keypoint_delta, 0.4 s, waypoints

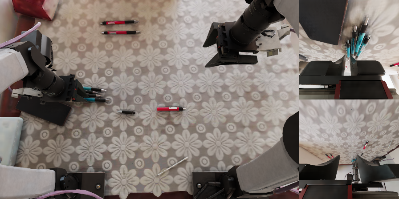R 169 473 266, -12 99 -2, 1 -2 -100, 60. L -209 586 172, 13 99 -6, 4 5 100, 14. Camera 609, 0 96 28, 100 0 0

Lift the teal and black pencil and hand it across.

R500500500500500504500500495 L499505490499500512500502503
